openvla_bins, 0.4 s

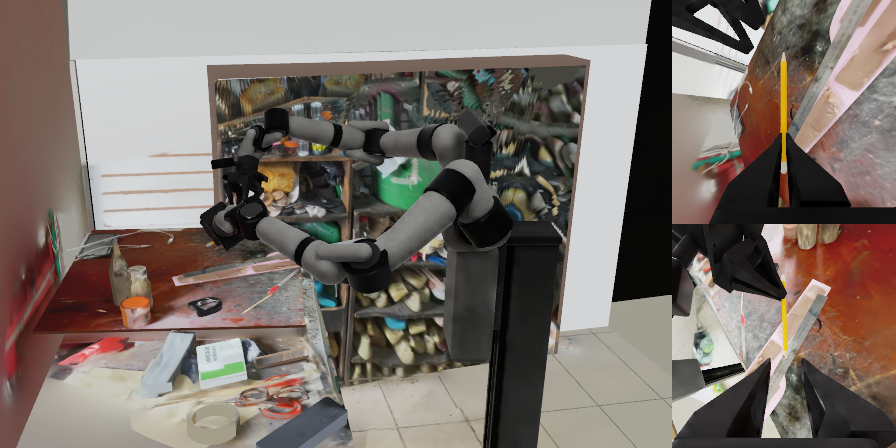R -237 -37 1854, -10 95 -29, -83 8 55, 36. L -278 35 1763, -30 36 88, 63 77 -10, 5. Base. Camera 740, 0 -94 -34

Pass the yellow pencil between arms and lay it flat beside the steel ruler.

128 128 128 128 128 128 101 127 126 130 129 128 132 0 128 128 128
